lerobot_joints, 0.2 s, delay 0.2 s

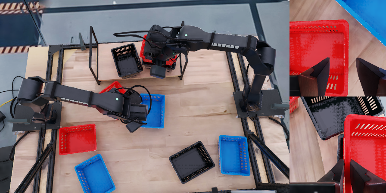R joints -20 106 96 -51 7 -12, 184 -33 178, 28 39 -88, 95 -23 20, 5. L joints -9 108 82 -62 -17 -43, -8 98 95, 31 -9 -95, -80 -57 -20, 31. Camera -281 26 966, 35 -1 -94, -6 -100 -1
{"right_j1.pos": -20.4, "right_j2.pos": 106.2, "right_j3.pos": 96.2, "right_j4.pos": -51.0, "right_j5.pos": 7.2, "right_j6.pos": -11.9, "right_grip.pos": 6, "left_j1.pos": -9.5, "left_j2.pos": 107.7, "left_j3.pos": 82.1, "left_j4.pos": -61.7, "left_j5.pos": -17.4, "left_j6.pos": -42.7, "left_grip.pos": 38}

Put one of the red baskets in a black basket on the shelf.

{"right_j1.pos": -20.7, "right_j2.pos": 106.0, "right_j3.pos": 85.2, "right_j4.pos": -39.5, "right_j5.pos": 7.7, "right_j6.pos": -12.0, "right_grip.pos": 0, "left_j1.pos": -9.7, "left_j2.pos": 110.0, "left_j3.pos": 76.1, "left_j4.pos": -54.0, "left_j5.pos": -17.6, "left_j6.pos": -43.1, "left_grip.pos": 0}
